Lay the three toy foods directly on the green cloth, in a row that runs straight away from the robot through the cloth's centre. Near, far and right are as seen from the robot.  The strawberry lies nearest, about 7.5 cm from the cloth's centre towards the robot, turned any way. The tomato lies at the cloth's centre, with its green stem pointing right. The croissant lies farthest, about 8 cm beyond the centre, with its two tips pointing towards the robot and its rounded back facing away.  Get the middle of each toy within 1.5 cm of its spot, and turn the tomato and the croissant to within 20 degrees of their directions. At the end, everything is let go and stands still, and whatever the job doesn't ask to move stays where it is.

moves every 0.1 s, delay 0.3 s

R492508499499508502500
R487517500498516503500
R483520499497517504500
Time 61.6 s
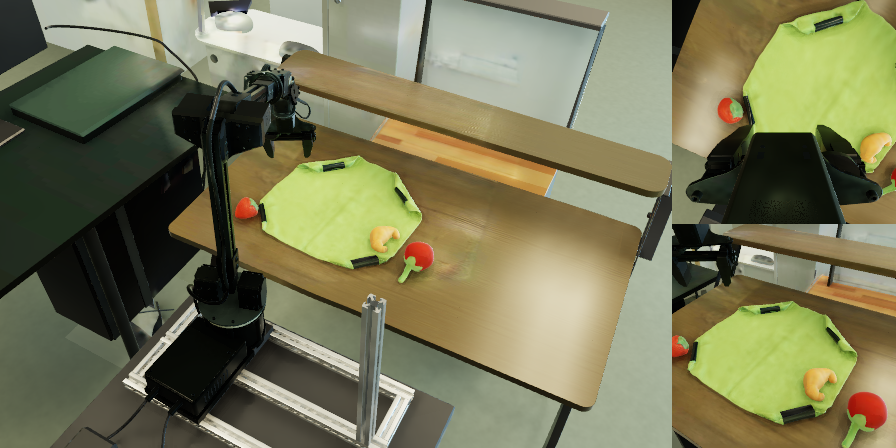C544 R483678474504598520400504502056

R482520501497516504500
R483519501497517503500
R483519502497517503500
R483518502497516503500
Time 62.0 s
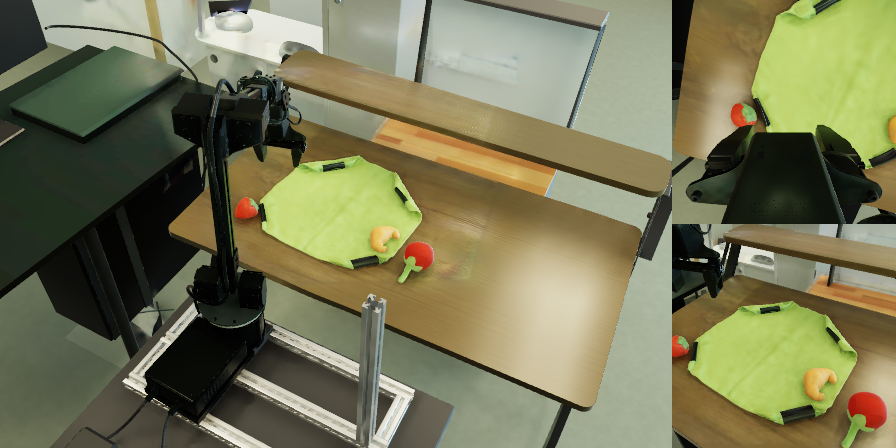C544 R478682473502599516403498524056

R483519501496517503500
R484519502497517502500
R484519503497518502500
R485519502497517502500
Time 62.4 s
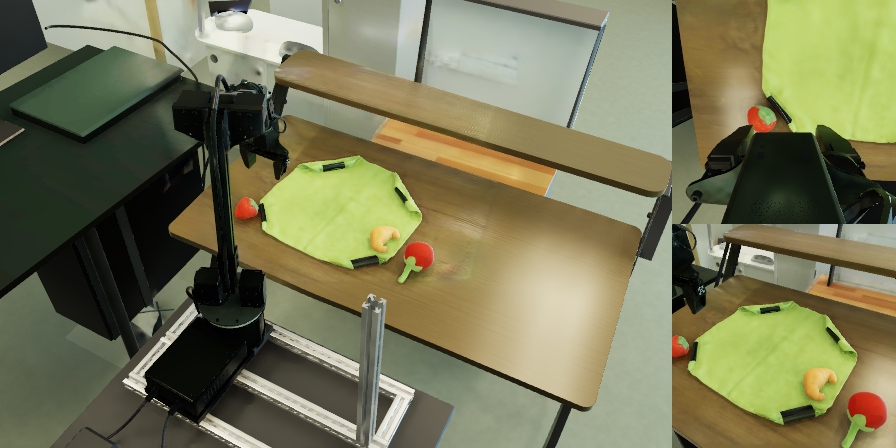C544 R471688473501599510413496549056

R485520502497517502500
R487519502497516502500
R490518501498513501500
R493515501498511501500
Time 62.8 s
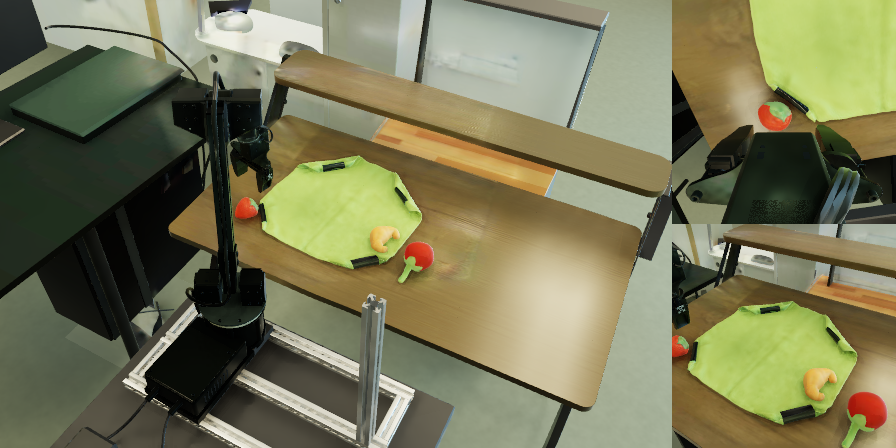C544 R465695472500600504429497571056

R495510502499506501500
R498509502499505500500
R499508503500507500500
R499510502500507501500
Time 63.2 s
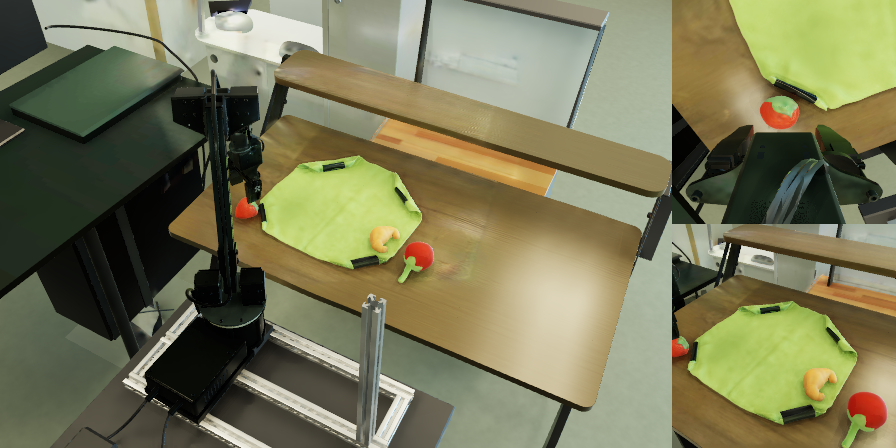C544 R462700471500600500442501581056

R499510502500507501500
R499510502500507500500
R499509502500506500500
R499507501500504500500
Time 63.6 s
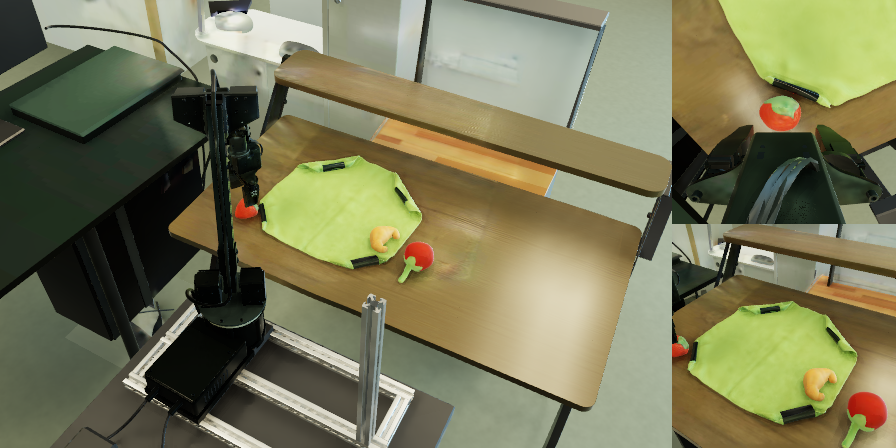C544 R461703471500600498449502586056

R500504502
R500503502
R501503502
R501502503
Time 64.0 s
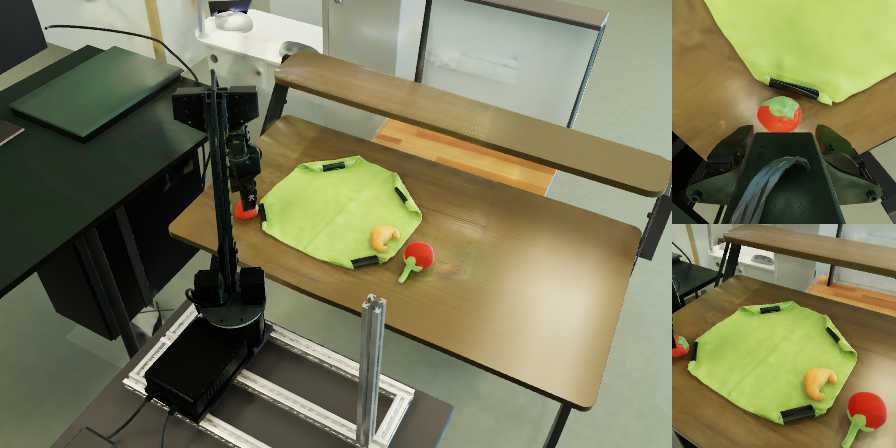C544 R460705471500600497454503589056

R501502502
R501502501
hold
hold
hold
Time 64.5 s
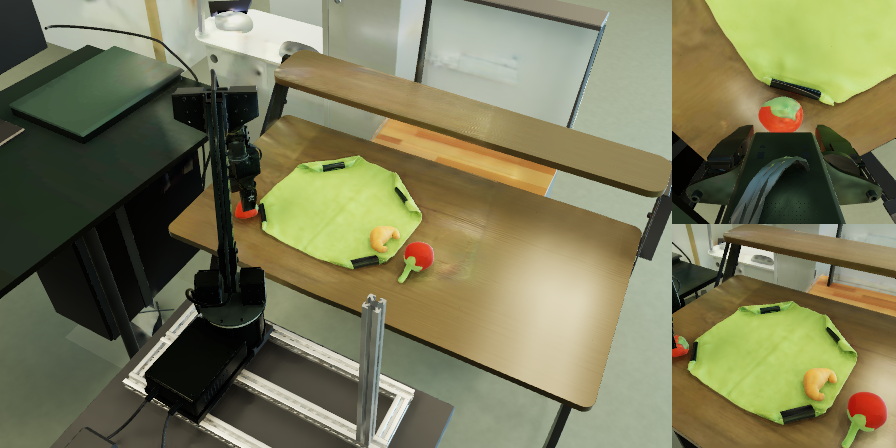C544 R460705471500600497455502589056

hold
R504504499
R508510497
R506519497
R503526497
R503523496
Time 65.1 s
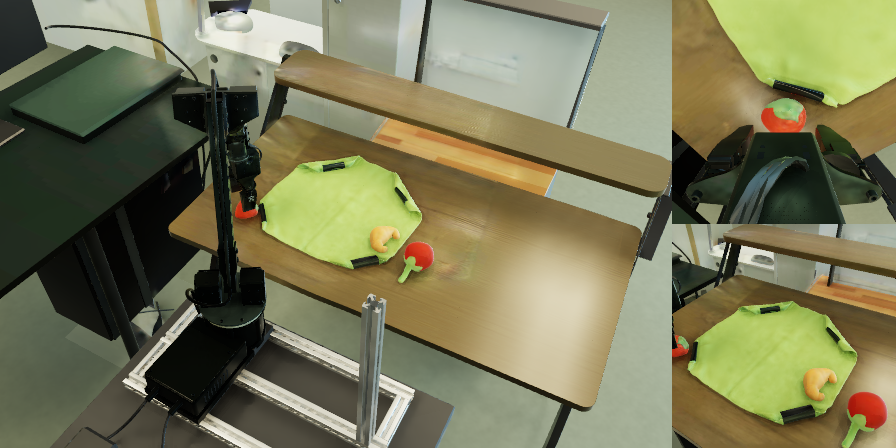C544 R460706472500600499455501589056

R502516497
R502509498
R502506498
R502503498499499500460
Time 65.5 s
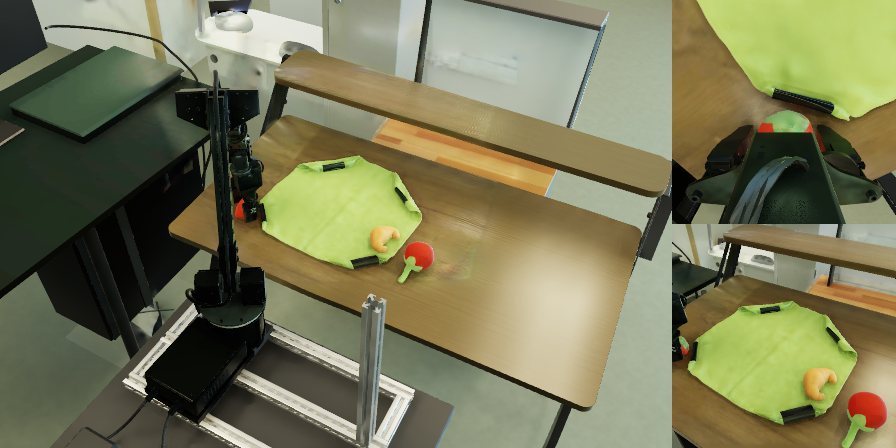C544 R460714472500600500455500589056

R502501499499499500460
R502500499499500500460
R502501498499499500460
R502500498499499500460
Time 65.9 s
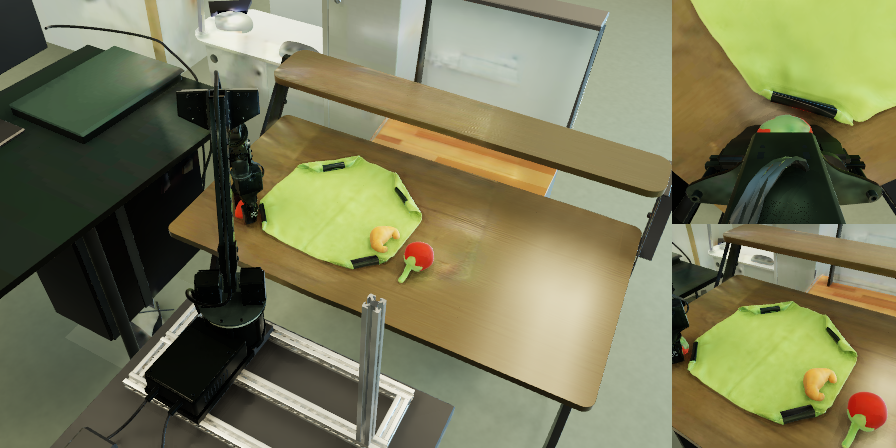C544 R460716472500600499455500589042

R502500499499500500460
R504484499500499500490
R506467499500497500490
R518469497501495500490
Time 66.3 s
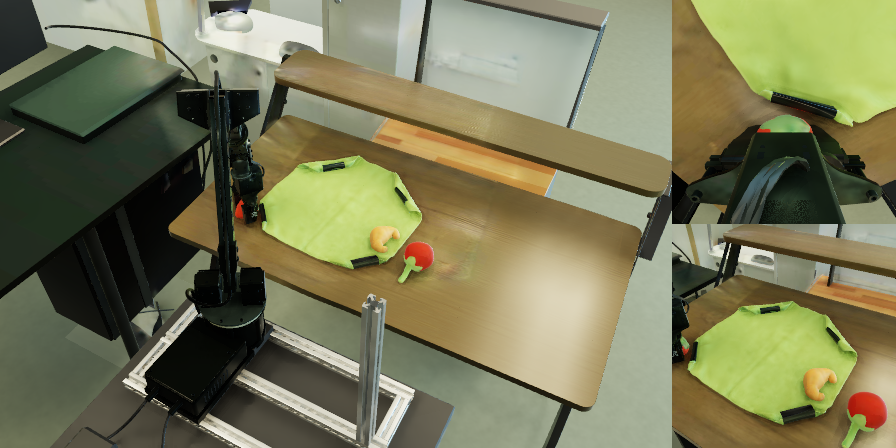C544 R460716472500600499455500589041

R527477496502493500490
R533488492500494500490
R535493490500494500490
R536497489500494500490
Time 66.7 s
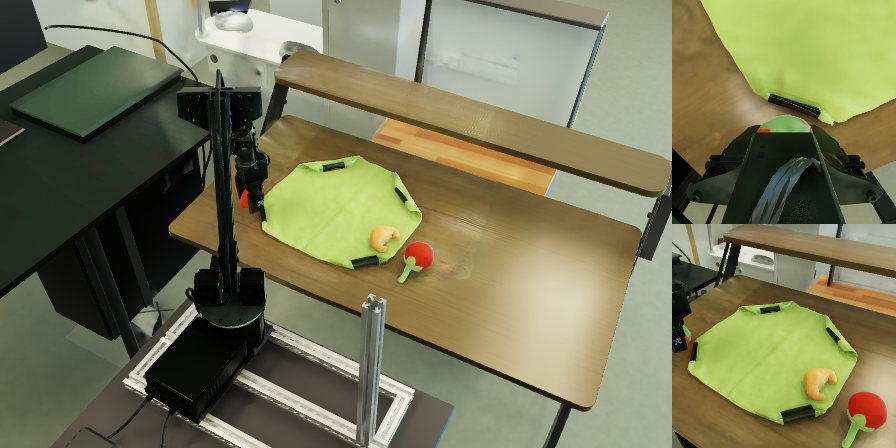C544 R465708472500600499448501585041

R536498489500494500490
R535500490501494500490
R534502490501495500490
R522501494
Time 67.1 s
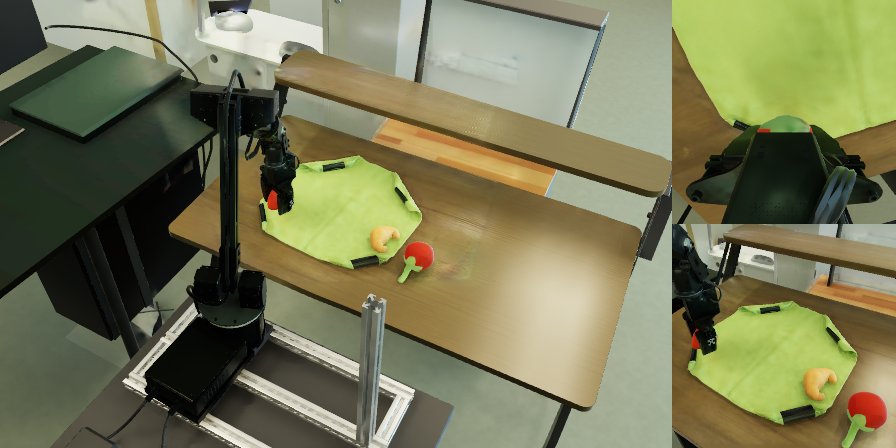C544 R478707468500600498438501579041

R519502496501498500490
R518505496501495500490
R519505496501497500490
R514505497
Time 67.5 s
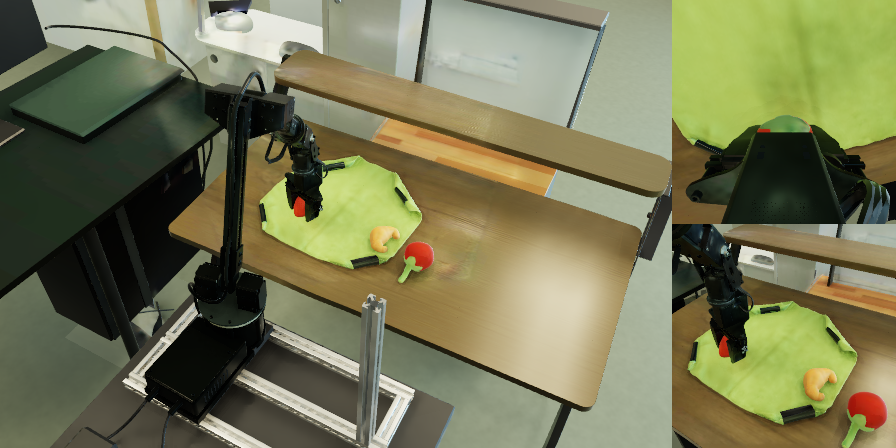C544 R490707465500600498432502574041

R509506499501499500490
R505508499
R503508499500498500490
R503507500
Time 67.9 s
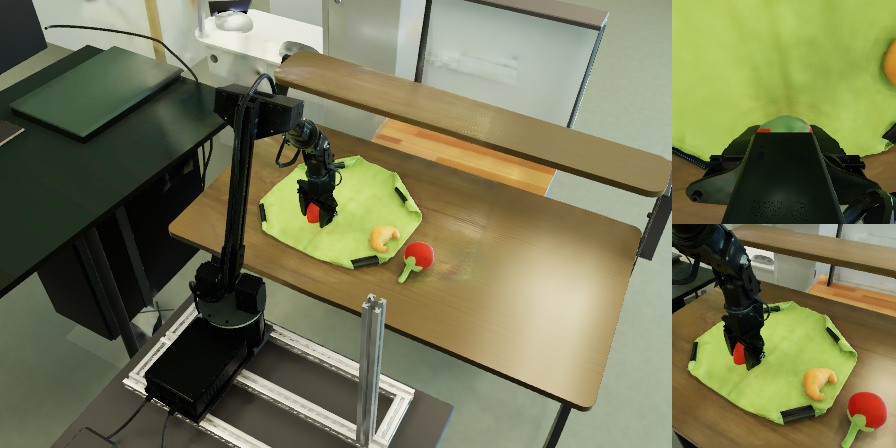C544 R496710463500600497429502570041

R503507500
R503507501500498500490
R503507500
R502504501
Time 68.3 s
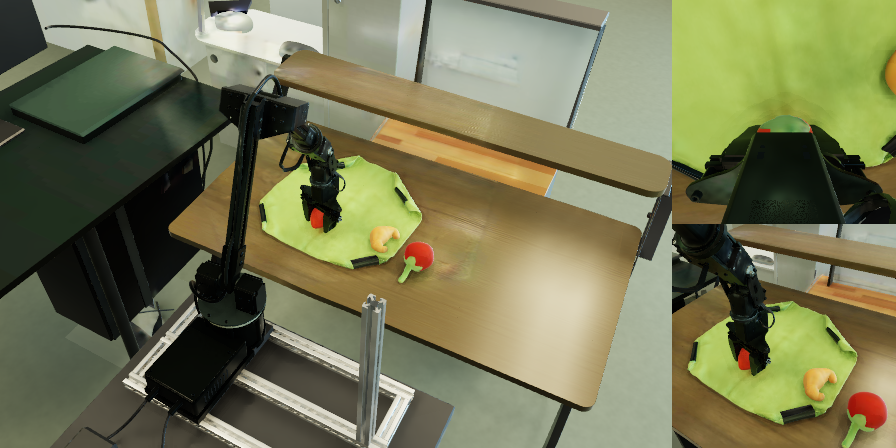C544 R497713462500600498428502569041

R501501502
hold
R500499502
R500499502
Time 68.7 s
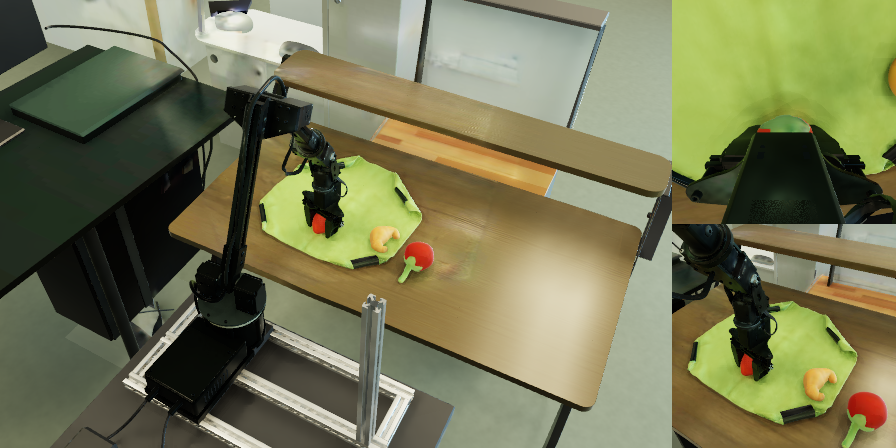C544 R498715462499600496427502568041

R501499502
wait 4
R500500501501500500516
R500500501501500500516
R500500499500500500514
hold
hold
hold
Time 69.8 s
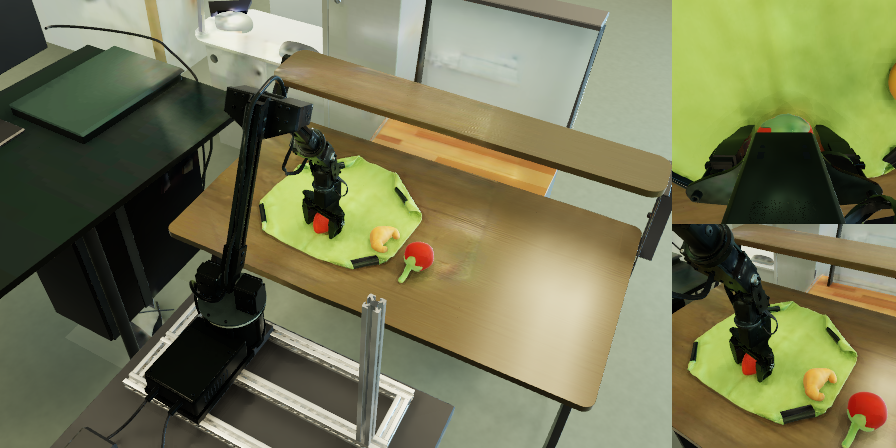C544 R498715462500600498426501568055

hold
R500480501
R501460503
R509458500501499499500
R516467498501498499500
R524483492500498500500
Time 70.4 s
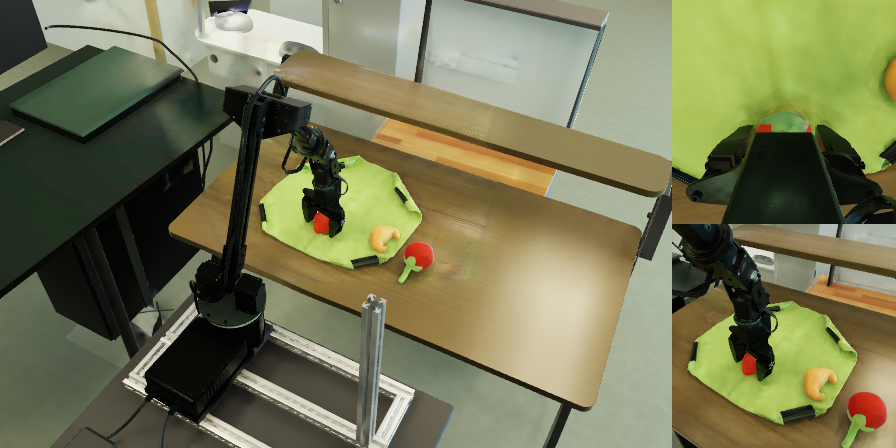C544 R498709462499600497427502568056

R530492490500497500500
R533499488
R533502488499499501500
R520504490
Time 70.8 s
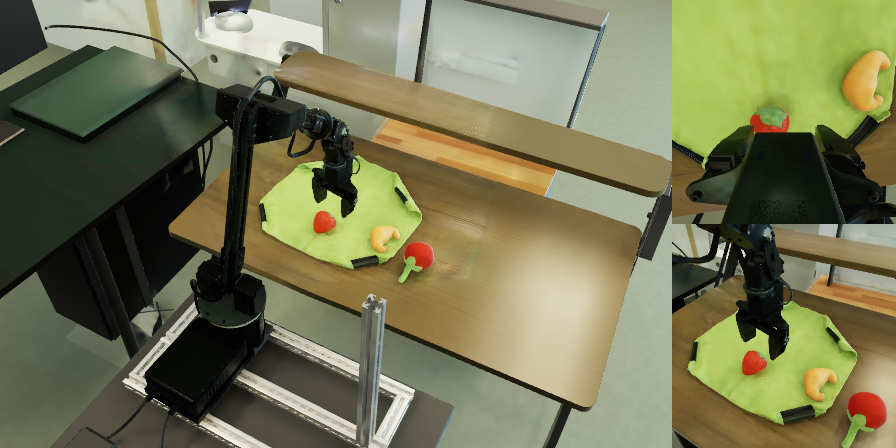C544 R505701462501600499423501564056

R516506491498500501500
R516507492
R518508492499499501500
R512506493
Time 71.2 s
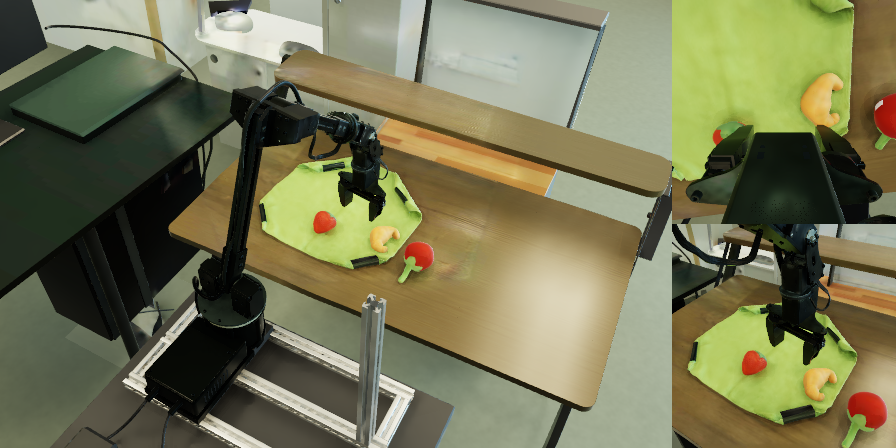C544 R516700459502600500421501562056

R508506496
R506508497
R505509497499499501500
R505508497
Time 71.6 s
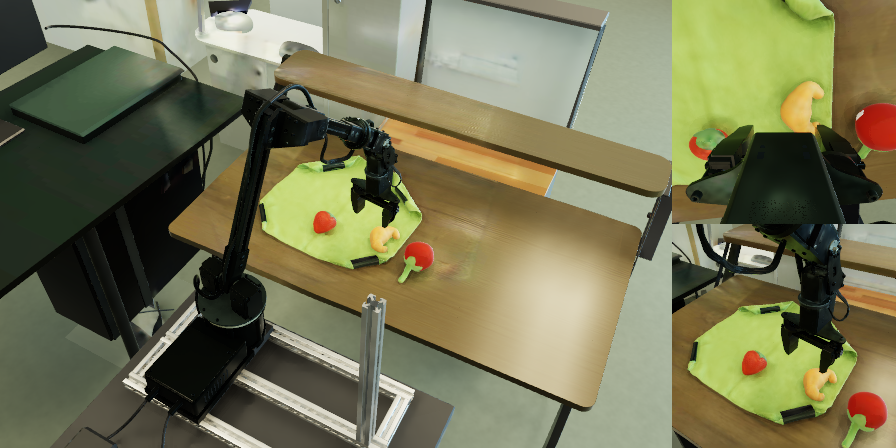C544 R521702457501600499420501560056

R505507498
R506506498500499501500
R506507498
R503506499
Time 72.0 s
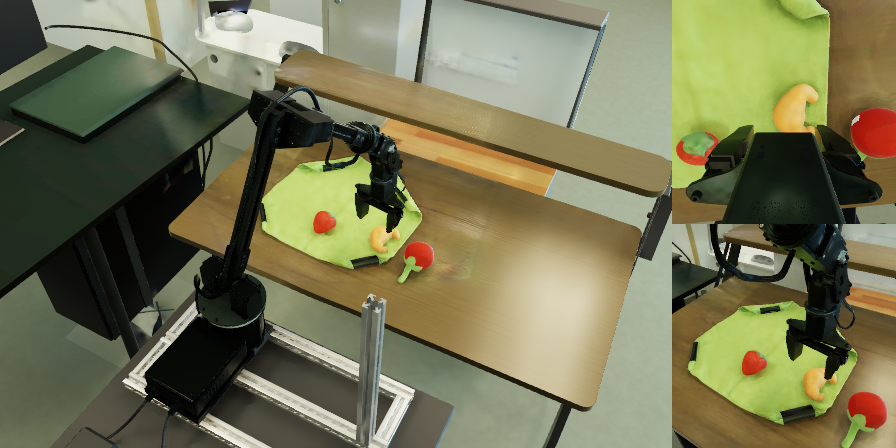C544 R523705456500600498420501560056

R501503499
hold
hold
hold
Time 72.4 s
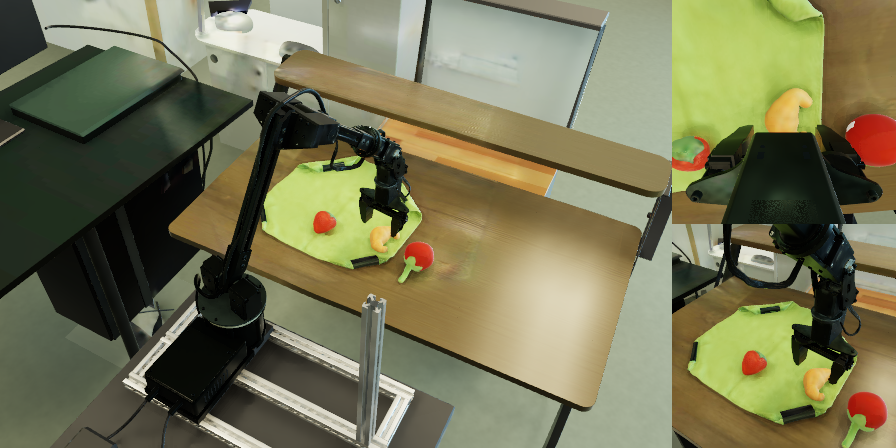C544 R525707455499600498419501559056

hold
R499505498
R497510495
R497515494
R497519496
R498517497
R498513498
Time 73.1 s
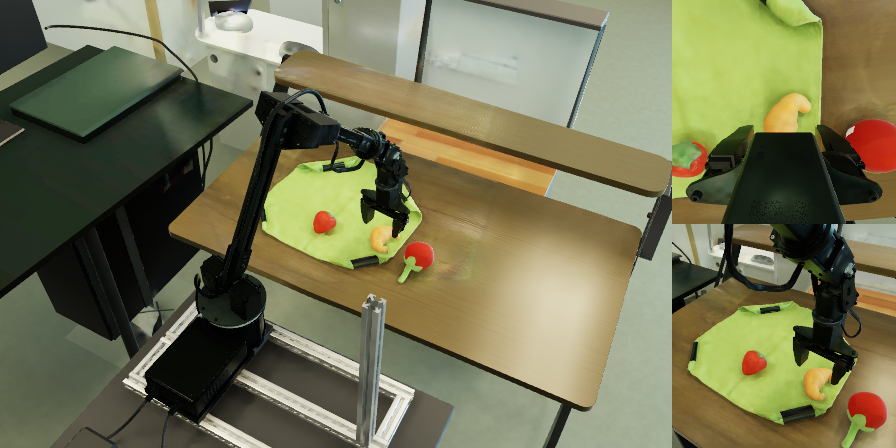C544 R526708456501600500419501559056

R498507498
R499504498
R499503499499500500460
R498502498499500500460
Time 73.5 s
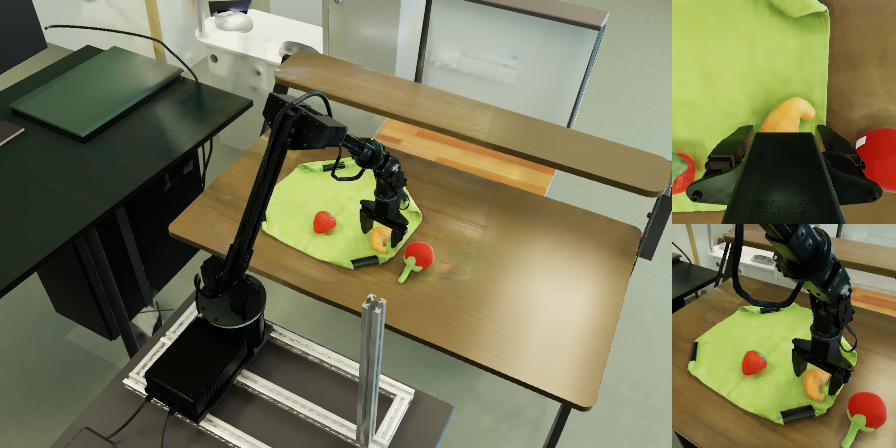C544 R525714455501600499419501559056

R498501499499500500460
R498501499499500500468
R498501498499500501469
R498501500500500501469
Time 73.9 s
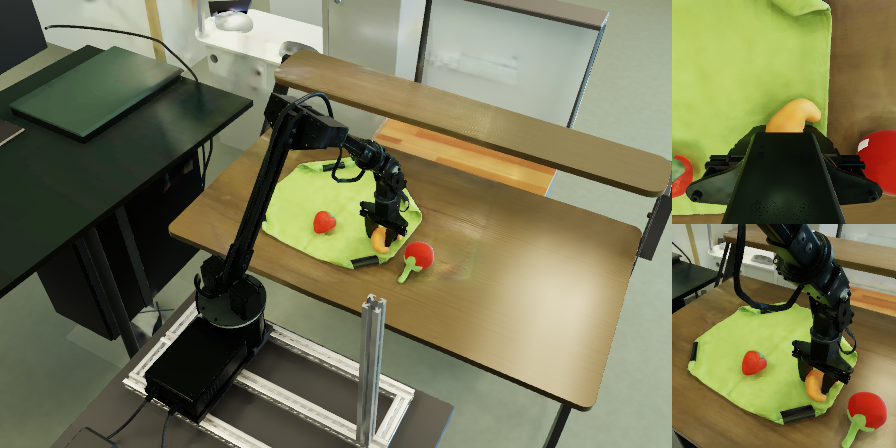C544 R525715455500600499419501559032

R500485503500503500490
R501468507499505500490
R500470516500512499490
R500478524502517498490
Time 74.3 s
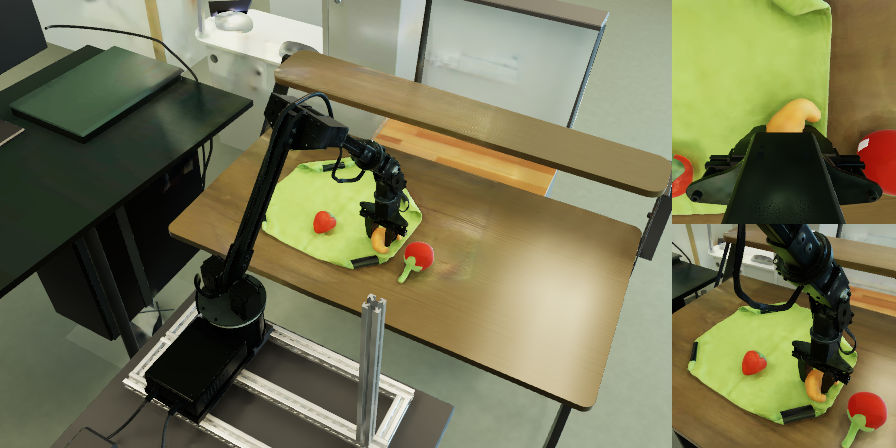C544 R525715455500600499419501559031

R496487526501517500490
R495491528501517500490
R494495527500517500490
R493499526499517501490
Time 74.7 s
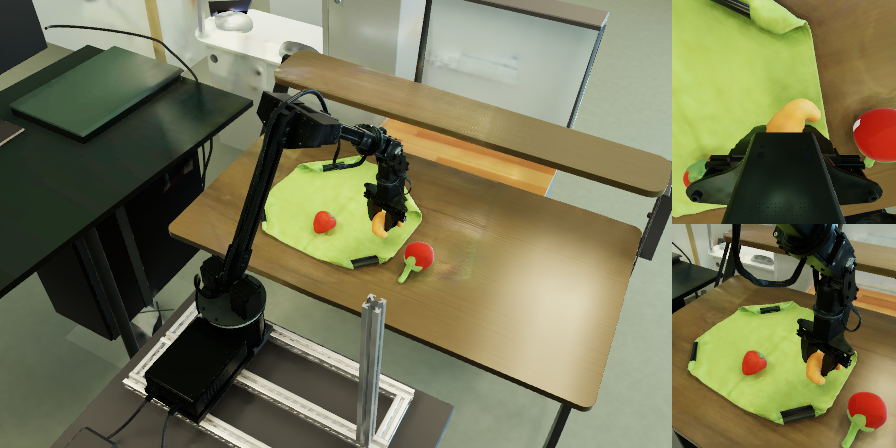C544 R526706459500600499434501575031

R493499526500517500490
R493500526500517500490
R492501526499517501490
R492502526499517501490
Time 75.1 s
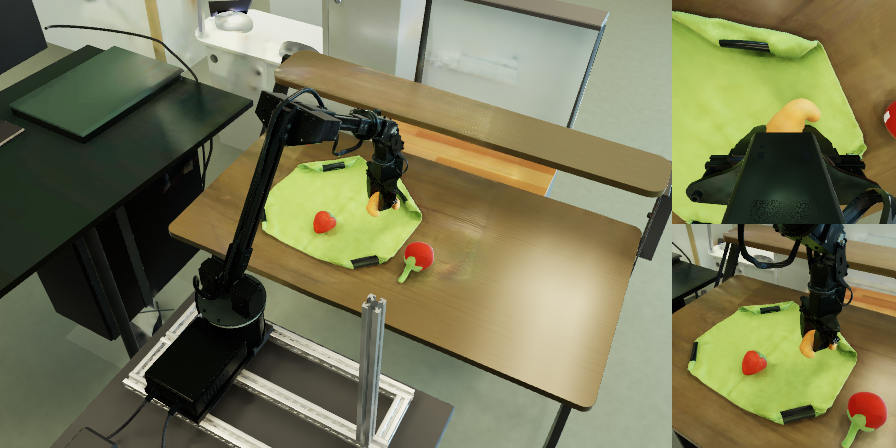C544 R525704469500600500457500590031

R492503526500517500490
R492503525499517501490
R492504526499517501490
R492505526500517500490
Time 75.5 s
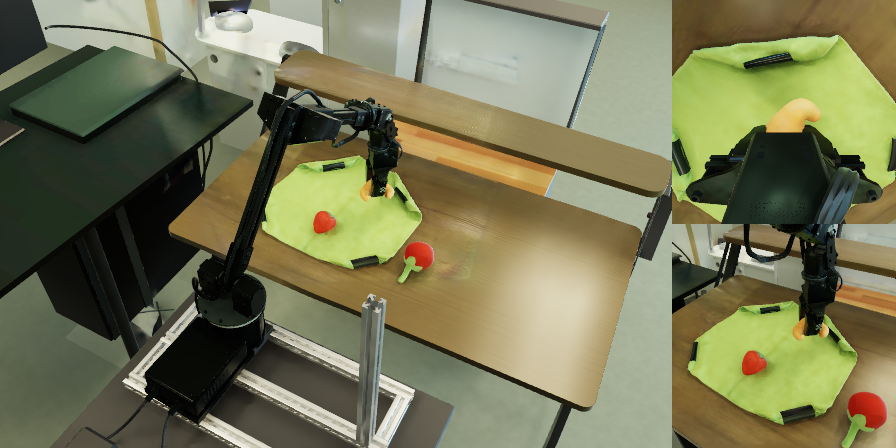C544 R522704478500600500484500599031

R492506524499517501490
R492507525499517501490
R495504516500510500490
R494505513499508501490
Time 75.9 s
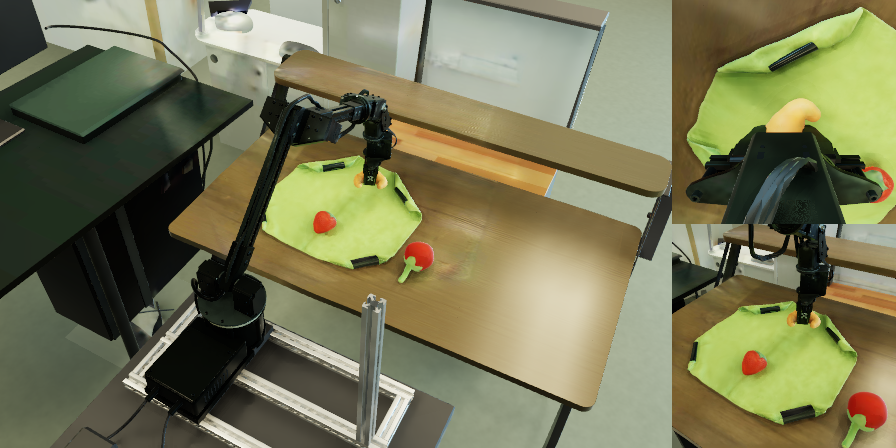C544 R520706488499600500511500599031

R496504514499512501490
R496506515500511500490
R494505509500505500490
R496505504499503501490
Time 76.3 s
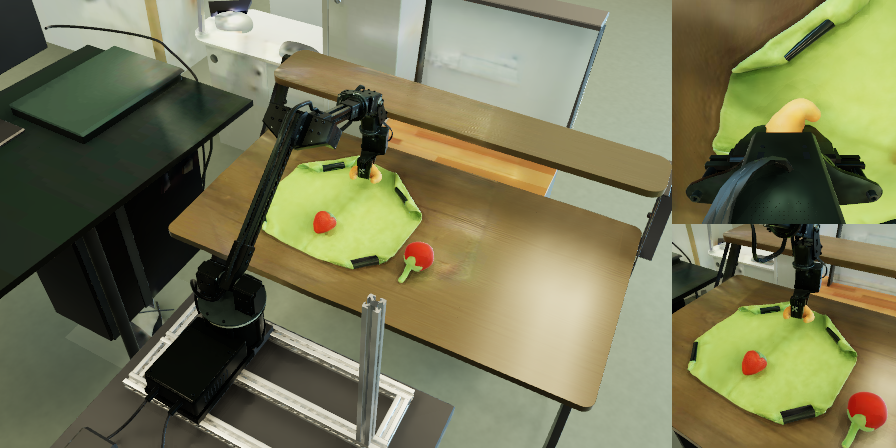C544 R519708494499600500529500596031

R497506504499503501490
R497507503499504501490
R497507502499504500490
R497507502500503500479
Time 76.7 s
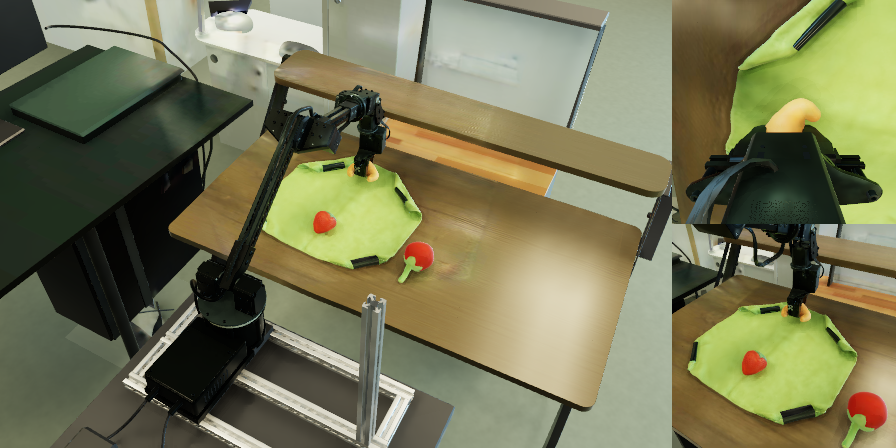C544 R518710498499600500537500593031

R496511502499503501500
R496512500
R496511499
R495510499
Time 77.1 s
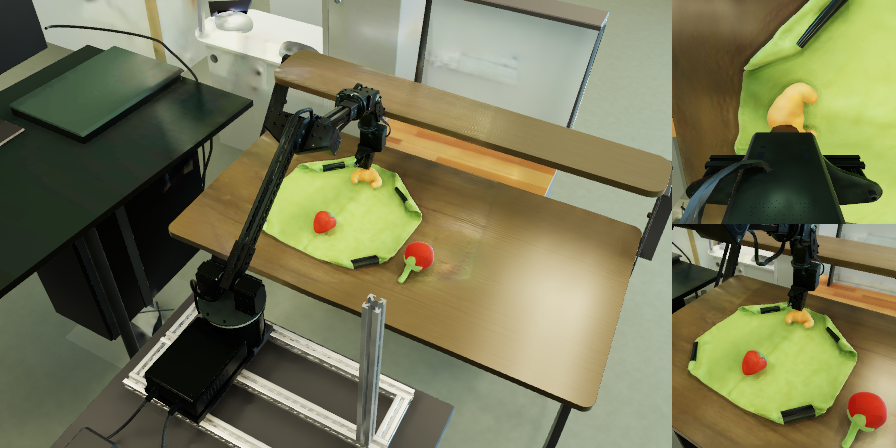C544 R518709499500600502542498591000

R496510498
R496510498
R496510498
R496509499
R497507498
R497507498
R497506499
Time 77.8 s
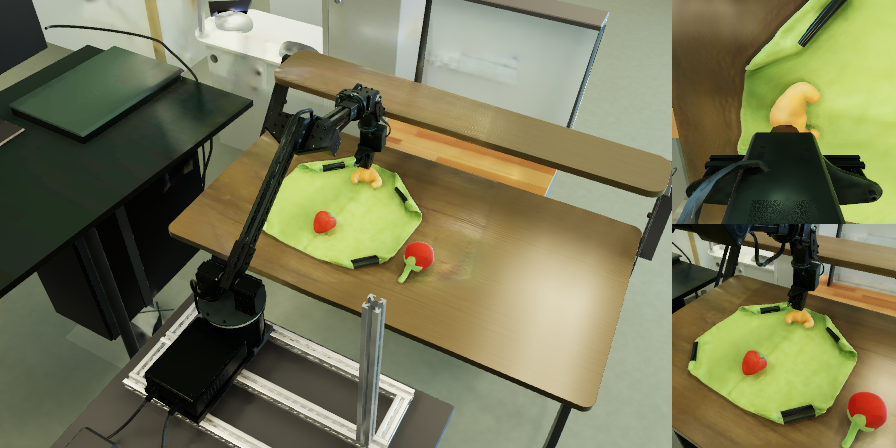C544 R518709500500600502543498590000

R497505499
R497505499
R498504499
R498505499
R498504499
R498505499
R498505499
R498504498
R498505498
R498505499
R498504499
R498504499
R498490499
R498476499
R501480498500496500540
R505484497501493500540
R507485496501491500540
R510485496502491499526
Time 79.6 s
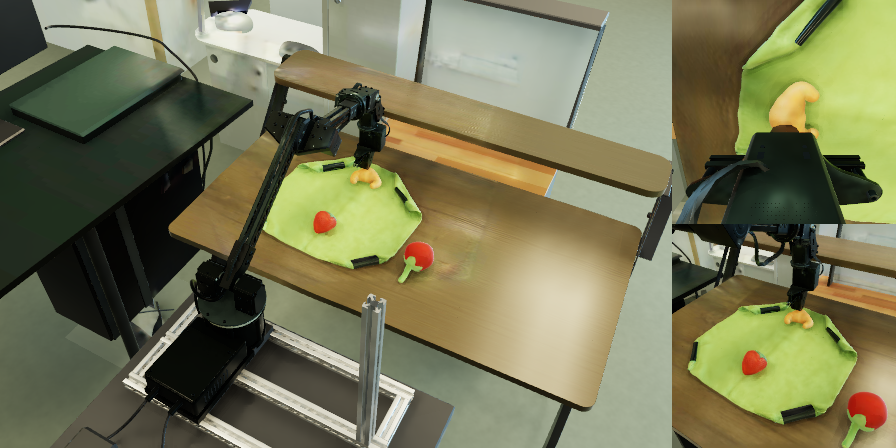C544 R518709499499600500543500590005

R509485496502494499513
R507484499502498499500
R506484501503499498500
R507484501503499498500
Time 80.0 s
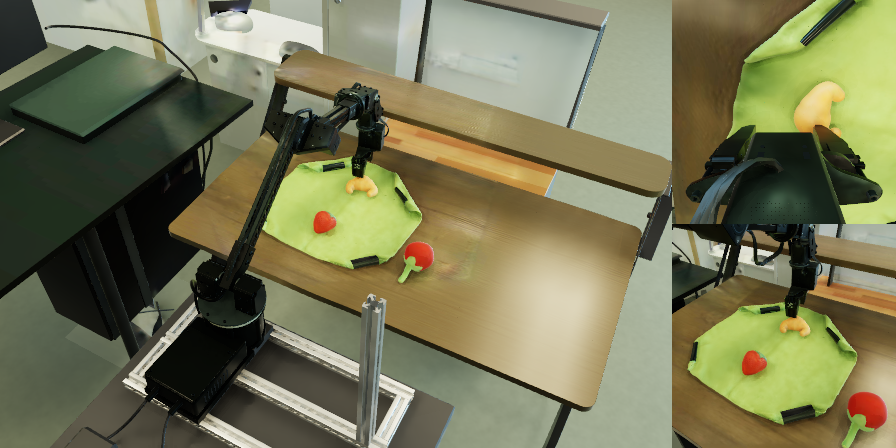C544 R517709498498600499531502595054

R506485501
R506484502503500499500
R505488501
R505490501
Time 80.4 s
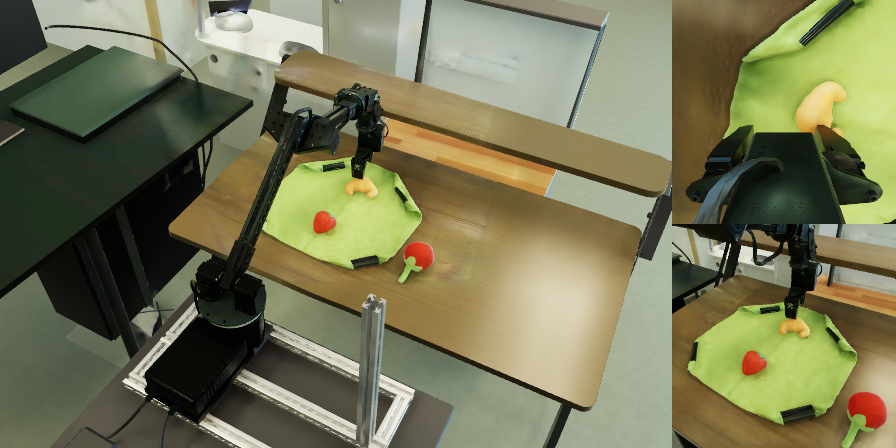C544 R517709498498600498530502595056

R504493500
R501497500
R499498501
hold
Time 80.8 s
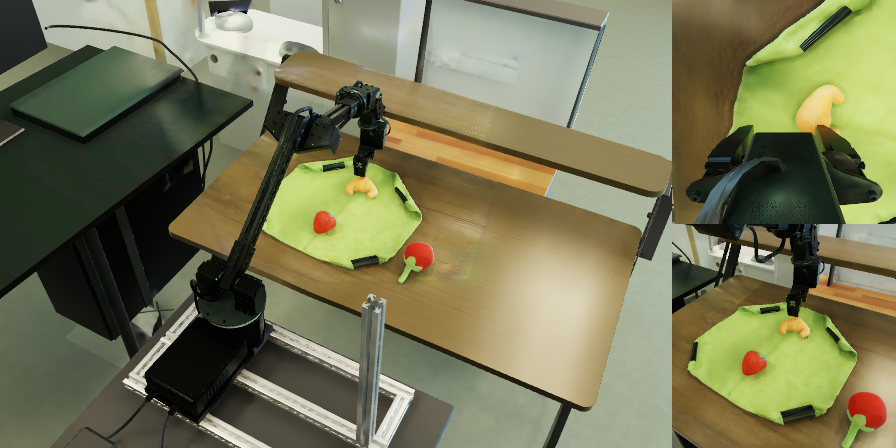C544 R518707498499600499530501595056

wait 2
R497498491500497500500
R494495482500495500500
R494497481501494499500
R497502482501494499500
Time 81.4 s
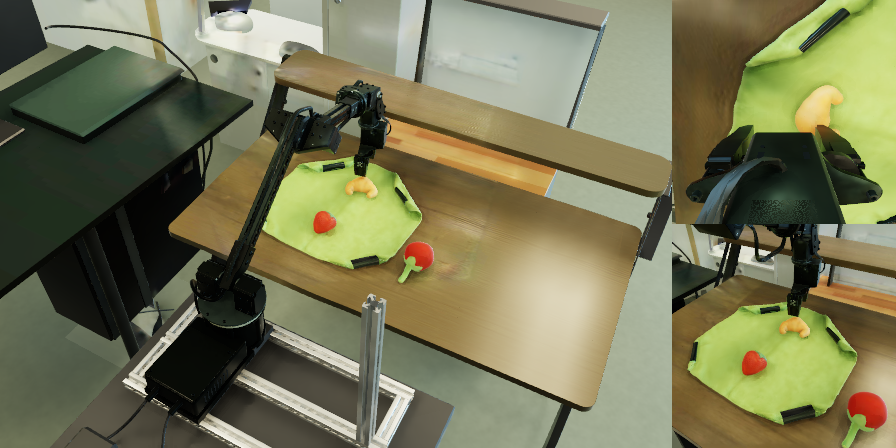C544 R518707497498600498529502596056

R497509490501497500500
R497513497
R499509501
R499510500
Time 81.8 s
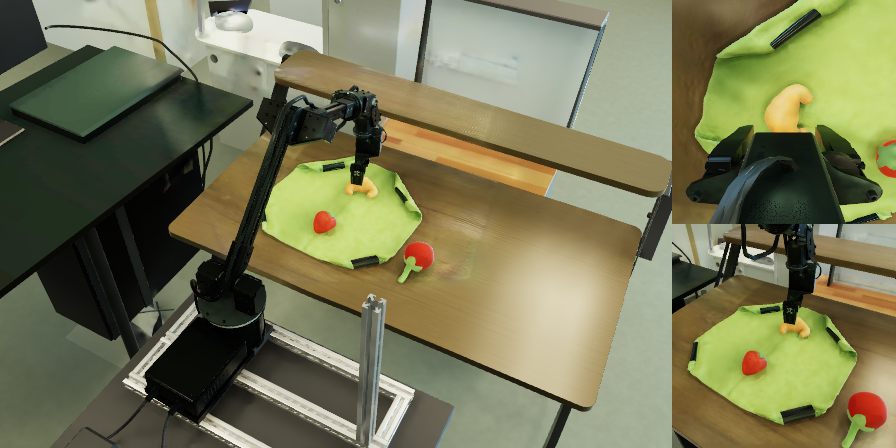C544 R516707490498600498521503598056

R499511502
R499513501
R499515500
R499513500
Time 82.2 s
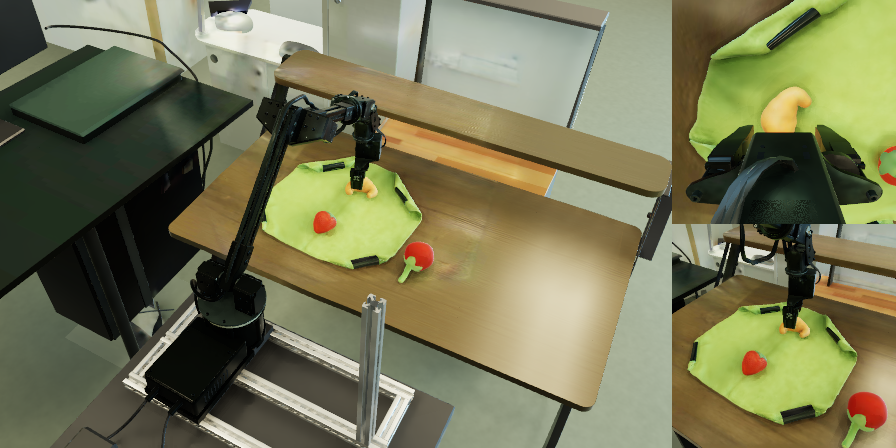C544 R516709490499600499521501598056

R499513500
R499511500
R499509500
R499508500
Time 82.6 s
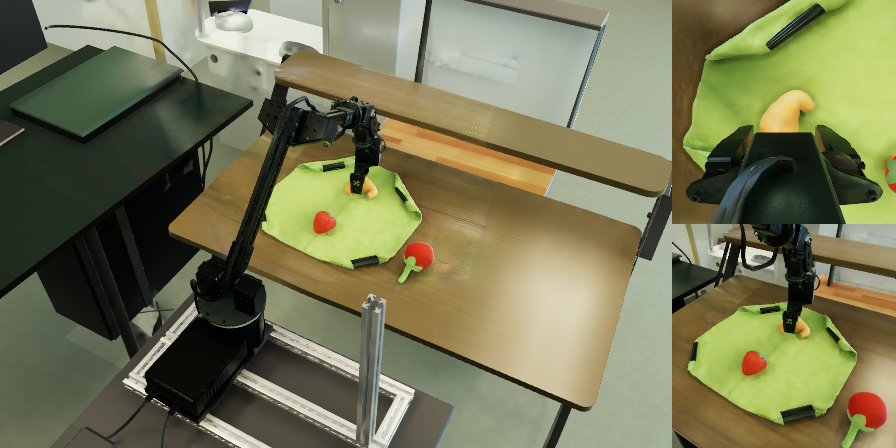C544 R516712490499600499520501598056

R499506501500500500460
R500506500500500500460
R499505501500500500460
R499505501500500500469
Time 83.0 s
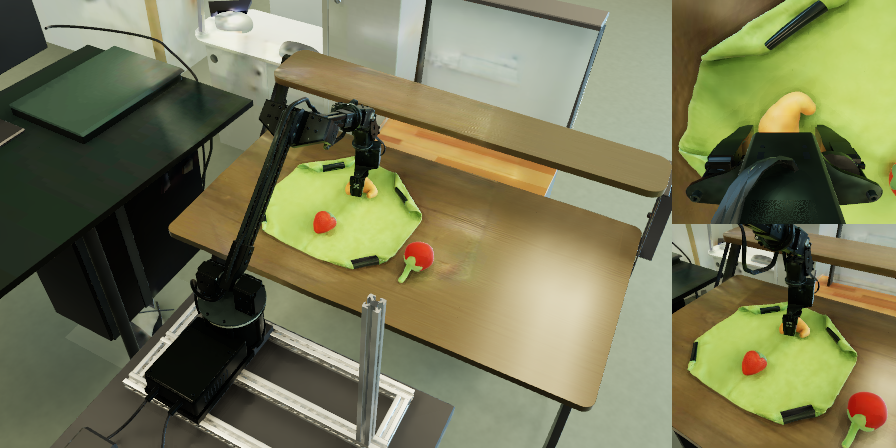C544 R516714490499600499520501598042

R500505500500500500470
R499504501500500500470
R499503501
R500503500
